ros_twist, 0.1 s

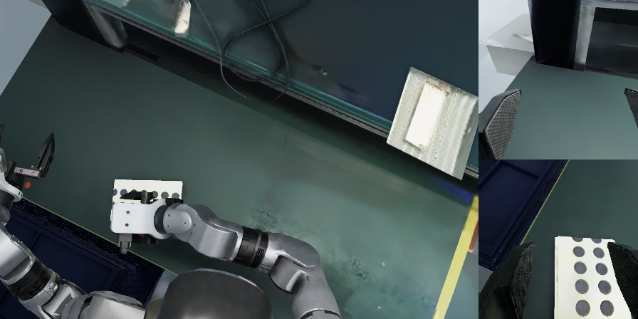R 152 223 72, -5 80 -60, 97 17 14, 57. L 238 392 182, 96 5 -26, 6 -100 1, 82. Camera 101 -6 959, 22 5 -97, 24 -97 0

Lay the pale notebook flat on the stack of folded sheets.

right_twist: {linear: {x: 0.000, y: 0.000, z: 0.000}, angular: {x: 0.01, y: 0.01, z: -0.03}}
right_gripper: {position: 0.058}
left_twist: {linear: {x: 0.000, y: 0.000, z: 0.000}, angular: {x: 0.00, y: 0.00, z: 0.00}}
left_gripper: {position: 0.082}
